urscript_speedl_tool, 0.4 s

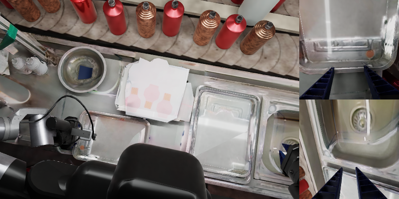R 515 981 6, 20 87 45, -20 49 -85, 30. L -304 1062 64, 18 98 -3, -17 0 -99, 65. Camera 1076, 0 98 20, 100 0 0

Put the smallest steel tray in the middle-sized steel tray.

speedl(in_tool([0.001, -0.001, 0.001, 0.00, 0.00, 0.00]), a=5) # right
rq_move(182) # right
speedl(in_tool([-0.117, 0.005, -0.021, 0.00, 0.00, 0.00]), a=5) # left
rq_move(94) # left
